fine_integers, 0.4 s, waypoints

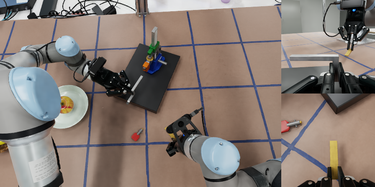R 317 -115 55, 31 21 -93, 55 -84 0, 14. L 511 51 84, -52 -86 -1, -86 52 0, 10. Camera 171 -20 808, 41 4 -91, -2 -100 -5
31749,-11482,5458,-28560,-8473,-5568,1370,51099,5064,8422,8092,-14290,7939,986

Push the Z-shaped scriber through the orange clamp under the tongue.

31740,-11481,5448,-28562,-8474,-5567,10,51819,5071,8186,8161,-14117,8254,16
